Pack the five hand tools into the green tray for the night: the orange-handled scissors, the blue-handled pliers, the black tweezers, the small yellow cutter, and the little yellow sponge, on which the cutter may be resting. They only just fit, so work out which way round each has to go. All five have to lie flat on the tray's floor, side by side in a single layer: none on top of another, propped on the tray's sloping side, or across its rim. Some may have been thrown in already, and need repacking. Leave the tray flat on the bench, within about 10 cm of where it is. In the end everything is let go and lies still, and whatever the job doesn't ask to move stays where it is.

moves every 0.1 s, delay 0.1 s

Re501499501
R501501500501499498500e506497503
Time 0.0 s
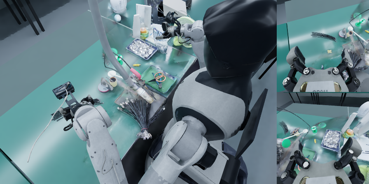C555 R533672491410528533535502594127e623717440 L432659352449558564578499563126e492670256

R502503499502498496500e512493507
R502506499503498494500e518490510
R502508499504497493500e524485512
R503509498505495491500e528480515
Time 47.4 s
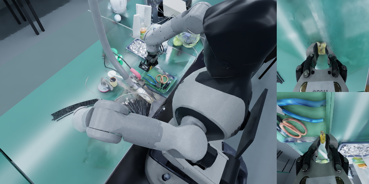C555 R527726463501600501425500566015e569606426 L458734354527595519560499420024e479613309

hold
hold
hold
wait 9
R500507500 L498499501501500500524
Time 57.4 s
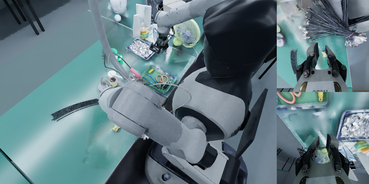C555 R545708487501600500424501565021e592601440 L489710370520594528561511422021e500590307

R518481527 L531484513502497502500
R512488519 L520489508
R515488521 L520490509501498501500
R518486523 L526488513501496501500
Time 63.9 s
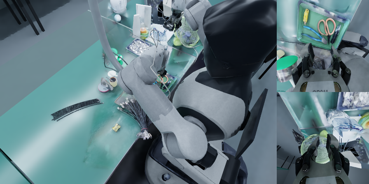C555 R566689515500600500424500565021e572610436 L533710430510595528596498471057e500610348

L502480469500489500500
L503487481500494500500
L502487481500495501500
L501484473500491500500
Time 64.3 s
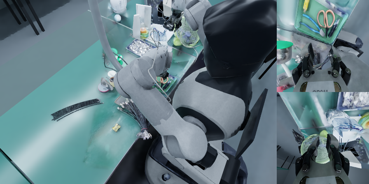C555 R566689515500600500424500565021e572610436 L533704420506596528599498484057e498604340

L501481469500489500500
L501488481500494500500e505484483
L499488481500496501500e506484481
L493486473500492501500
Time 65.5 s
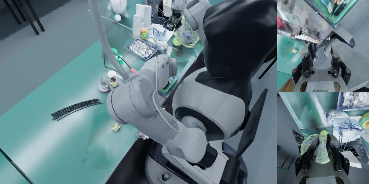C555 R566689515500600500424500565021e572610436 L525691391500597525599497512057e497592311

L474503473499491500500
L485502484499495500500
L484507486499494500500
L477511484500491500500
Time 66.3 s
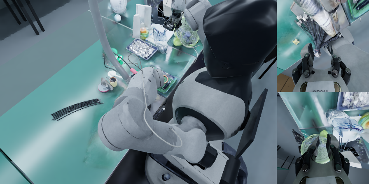C555 R566689515500600500424500565021e572610436 L508697377495597522594497533057e492596297

L473520482499488499500
L484512489500493500500
L484512489500493500500
L478515486500490499500
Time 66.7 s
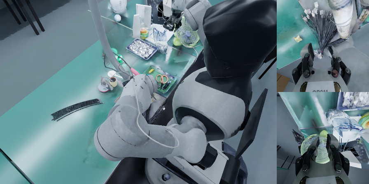C555 R566689515500600500424500565021e572610436 L500703372492597521589497545057e489600293

L473519482499488499500
L483512489499493500500e498503496
L484512489500492499500
L477515487500490500500
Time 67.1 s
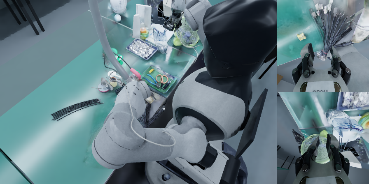C555 R566689515500600500424500565021e572610436 L491709367491598519583497556057e487603290

L472518483500488500500
L483512489500493499500
L483512489500492499500
L479513488500491500500
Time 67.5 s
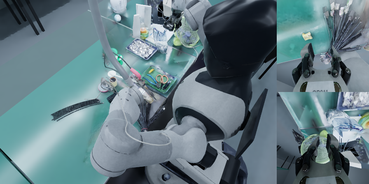C555 R566689515500600500424500565021e572610436 L483715362489598518575496566057e485606287

L478514487499491500500
L482512490500492499500
L490507494500495500500
L492506495500496500500
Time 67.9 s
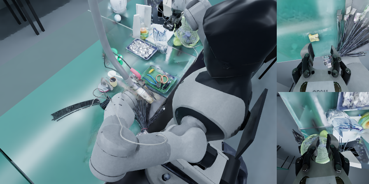C555 R566689515500600500424500565021e572610436 L476720358488598516568497574057e484609285

L492505495500497500500
L491506495500496500500
L492505496500497500500
L494504496500497500500
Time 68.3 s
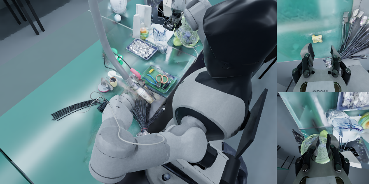C555 R566689515500600500424500565021e572610436 L473722356487598515564497576057e483610285

L494503497
L495503497501498500500
L494503497501498500500
L495503498500498500500
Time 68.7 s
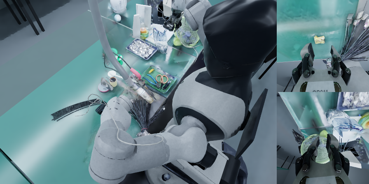C555 R566689515500600500424500565021e572610436 L471723355487598515562496578057e483611284

L497502499
hold
hold
hold
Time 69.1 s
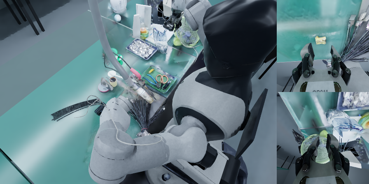C555 R566689515500600500424500565021e572610436 L470723354487598515561496579057e482612284

L498508500
L497515499
L498514498
L499512498
L499511499
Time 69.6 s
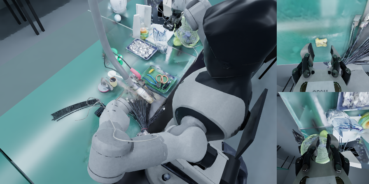C555 R566689515500600500424500565021e572610436 L469728354487598515561496579057e481614286

L499510499
L499507499
L499506500
L500506500
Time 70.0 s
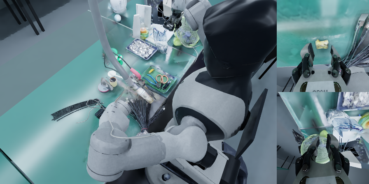C555 R566689515500600500424500565021e572610436 L469732354487598515561497579057e479616287

L500506500
L500506501
L499505501
L500503501500501500460
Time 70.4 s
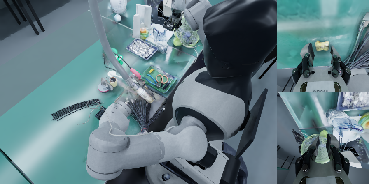C555 R566689515500600500424500565021e572610436 L469734353487598514561497579057e479617288

L500500501500501500460
L500500501500501500472
L499500501501500500476
L499500501500500500476
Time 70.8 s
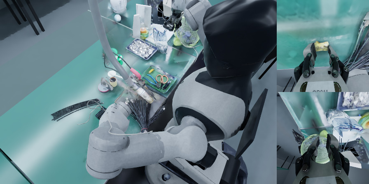C555 R566689515500600500424500565021e572610436 L469735354487598515562496579041e479617288

L500500500500500500476
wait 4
L502483501
L504466503
L517460514
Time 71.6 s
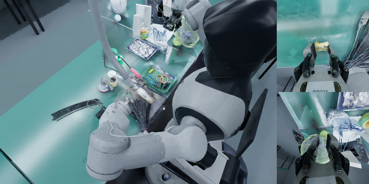C555 R566689515500600500424500565021e572610436 L470729354488598514562497579040e480614287

L532463522502501500490
L542465527502503500490
L541466527501503500490
L541466527501503501490e514473523
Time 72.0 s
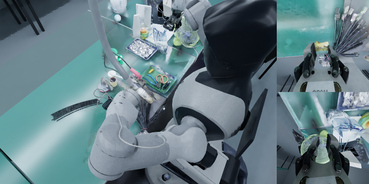C555 R566689515500600500424500565021e572610436 L485715362489598515561495579040e485607289

L540466528502503501490e519468526
L539467527501504502490
L539468528501503501490
L534474527502505501490e527472525
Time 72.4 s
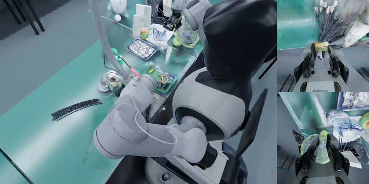C555 R566689515500600500424500565021e572610436 L503702372491598515563494577040e492597298

L526479525502506501490e532471523
L520481522501505502490
L514487515501503501490
L516489517501505501490e522486515
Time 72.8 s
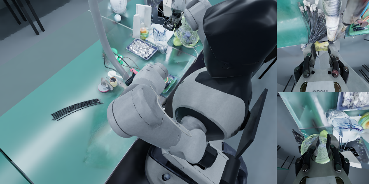C555 R566689515500600500424500565021e572610436 L512695380491598518568492573040e501589306

L521489522501507500490e527484520
L521486526501507501490
L514490518501505500490
L513495521501505500490
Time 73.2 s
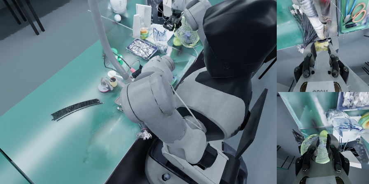C555 R566689515500600500424500565021e572610436 L520691388494598520574491567040e508585313

L516498528501506500490e516496526
L520498533501507499490e518497530
L511498521500504500490
L508504522500503500490
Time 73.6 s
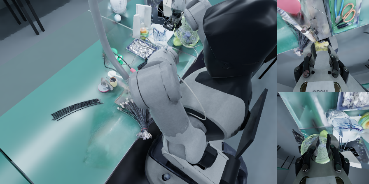C555 R566689515500600500424500565021e572610436 L527690398496598521579490561040e512585322

L508511529500503500490
L509514534501503499490
L506509523
L503512521
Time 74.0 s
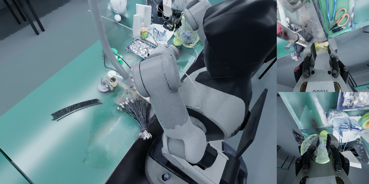C555 R566689515500600500424500565021e572610436 L529695408497598522581490558040e514589333

L502517527
L501521531
L500514521
L500514521
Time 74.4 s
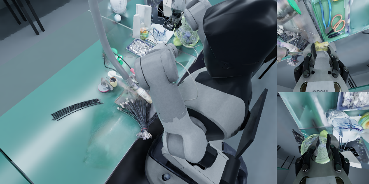C555 R566689515500600500424500565021e572610436 L530701418497598522581489558040e515594343

L500517527
L501521530
L501514520
L501515521e492522517
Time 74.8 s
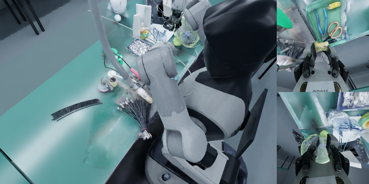C555 R566689515500600500424500565021e572610436 L531707428497598522581489558040e516602352

L500518527e491529521
L505522531500500497490
L504514521
L501514521
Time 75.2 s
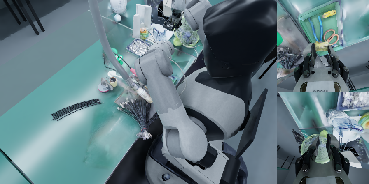C555 R566689515500600500424500565021e572610436 L532714438498598522581488558040e515612359

L500516525e499529517
L501518524e497532516
L504515520
L504508512
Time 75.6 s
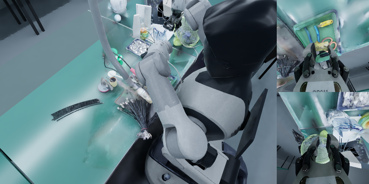C555 R566689515500600500424500565021e572610436 L532720447498598522581489558040e515621365

L501507510
L500507511e498516505
L501508510e497517505
L504506509
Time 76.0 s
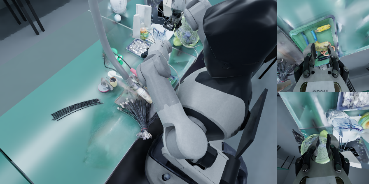C555 R566689515500600500424500565021e572610436 L531722451498597522581489558040e516626367

L503505507
L503504506
L504504505
L504504506
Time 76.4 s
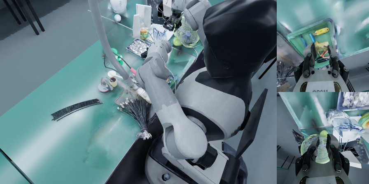C555 R566689515500600500424500565021e572610436 L531724453497597522581489558040e515632369

L504504506
L504502503
L504501501e501498500
hold
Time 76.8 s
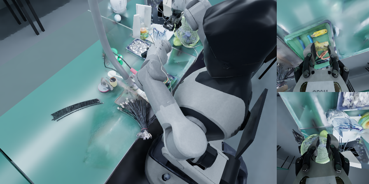C555 R566689515500600500424500565021e572610436 L532725455498598522581488558040e514636369

hold
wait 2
L500507500501502500490
L500512500501503499490
L499514498500503499490
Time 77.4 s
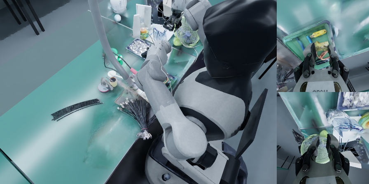C555 R566689515500600500424500565021e572610436 L533727455499597523582487555040e514636369

L498510499
L498507500
L499507501
L500508500
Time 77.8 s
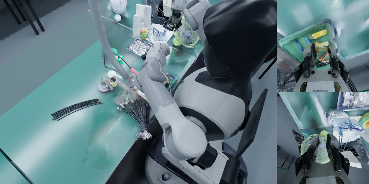C555 R566689515500600500424500565021e572610436 L532730455500597523583487554040e514639369

L501507500
L500507500
L501506500
L501503500
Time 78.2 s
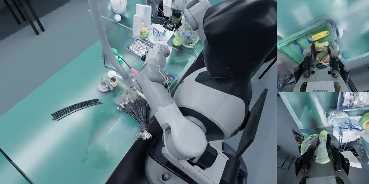C555 R566689515500600500424500565021e572610436 L532733455500597523583488554040e513641370

hold
hold
hold
L501500501500500500514
L500500500500500500505
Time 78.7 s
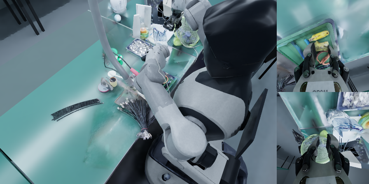C555 R566689515500600500424500565021e572610436 L532733455499597523583488554042e513641370

hold
hold
hold
hold
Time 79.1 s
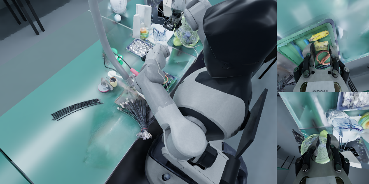C555 R566689515500600500424500565021e572610436 L532733455500597523583487554045e513640369

hold
L500484500
L500468500
L499451503501500501525
L499444502500500501525
L500449502501501500515e509464494
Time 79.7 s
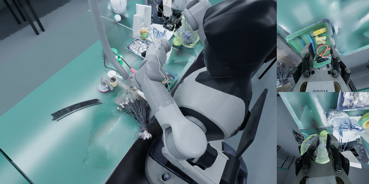C555 R566689515500600500424500565021e572610436 L532717454500598522583488555068e513632368

L499456503e509469494
L495476501
L497491502
hold
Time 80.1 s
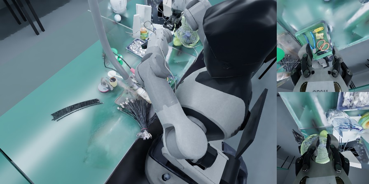C555 R566689515500600500424500565021e572610436 L532707455500597523583487554069e515624366

hold
hold
hold
hold
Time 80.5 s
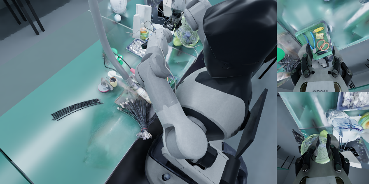C555 R566689515500600500424500565021e572610436 L532706455500597523583487554069e515624366

hold
hold
hold
hold
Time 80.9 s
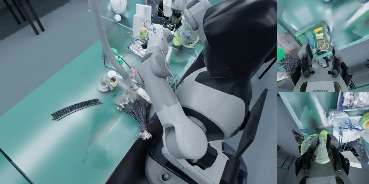C555 R566689515500600500424500565021e572610436 L532706455500597523583487554069e515624366

hold
hold
hold
hold
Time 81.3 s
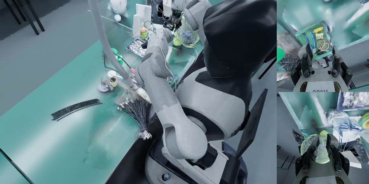C555 R566689515500600500424500565021e572610436 L532706455500597523583487554069e515624366

done
